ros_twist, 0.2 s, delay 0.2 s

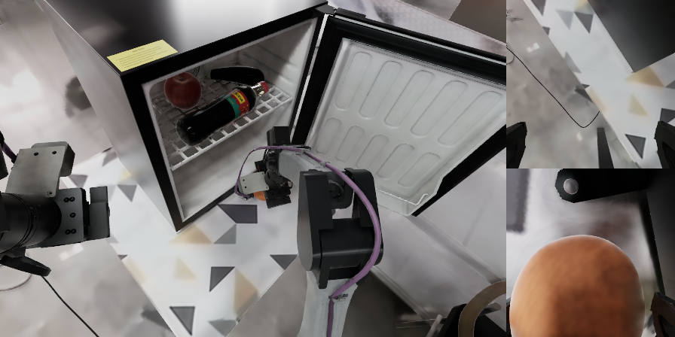R 457 -182 36, 31 0 -95, 94 12 30, 86. L 272 202 319, 49 3 -87, 2 -100 -2, 90. Camera 53 -3 697, 58 -18 -80, -18 -98 8

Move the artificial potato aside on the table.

right_twist: {linear: {x: 0.001, y: -0.001, z: 0.001}, angular: {x: 0.00, y: 0.00, z: 0.00}}
right_gripper: {position: 0.072}
left_twist: {linear: {x: 0.000, y: 0.000, z: 0.000}, angular: {x: 0.00, y: 0.00, z: 0.00}}
left_gripper: {position: 0.090}
